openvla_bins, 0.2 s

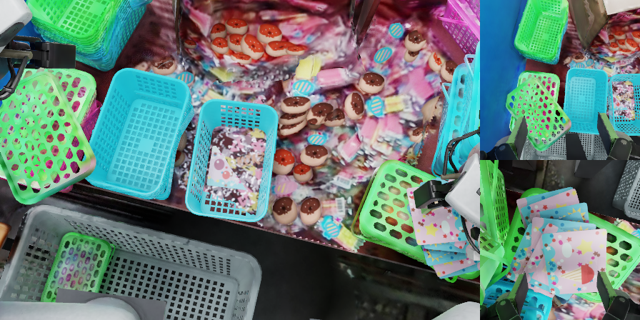R 341 75 814, 2 36 93, -100 4 0, 88. L -261 -136 632, 4 -19 98, 99 12 -2, 87. Camera 954, 0 -29 -96

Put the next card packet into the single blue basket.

127 129 128 128 128 127 255 128 128 128 128 128 128 255
